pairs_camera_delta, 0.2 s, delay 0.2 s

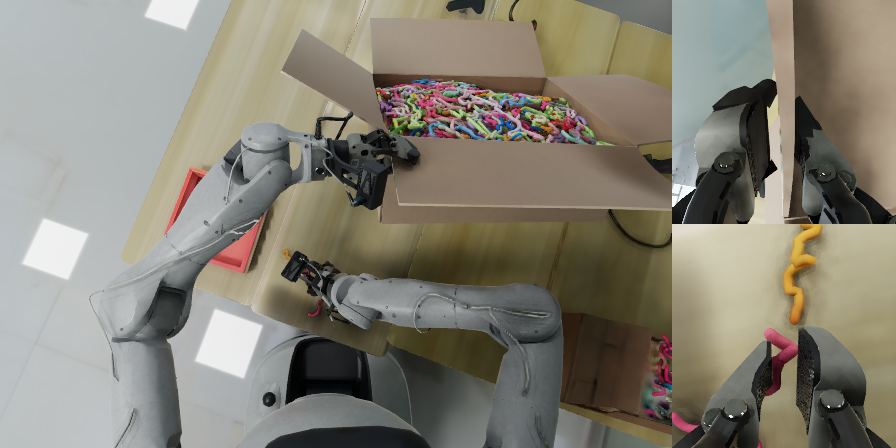R -72 129 1055, -55 -14 82, 52 -83 20, 13. L 130 -114 683, 99 -4 14, -6 76 65, 6. Camera 1123, 1 -17 -99

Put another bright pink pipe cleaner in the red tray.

R: position x=-59 y=+34 z=-2 rotation rx=+7.1 ry=+2.7 rz=-19.6 grip=-13 | L: position x=+0 y=+0 z=+0 rotation rx=+0.1 ry=+0.0 rz=+0.0 grip=-6
